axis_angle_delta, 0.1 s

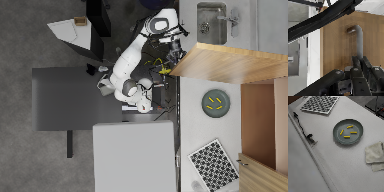R 206 171 582, 21 -90 -38, 97 23 -1, 9. Camera -26 -46 2010, 1 2 -100, 100 -1 1

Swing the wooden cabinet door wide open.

position: 0.1 0.8 0.0; rotation: 0.69 -0.22 -0.69 2.0; gripper: 0.0
